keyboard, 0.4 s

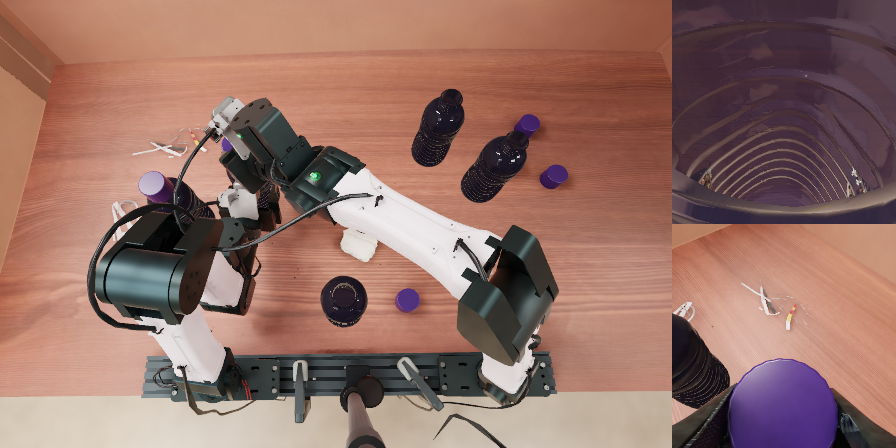R -178 558 318, -64 56 52, 63 0 78, 47. L -180 712 316, 8 24 97, 100 0 -8, 75. Camera 787, -2 95 31, 100 2 0

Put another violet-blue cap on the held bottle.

R> f11 k2 l3 x5 L> x6
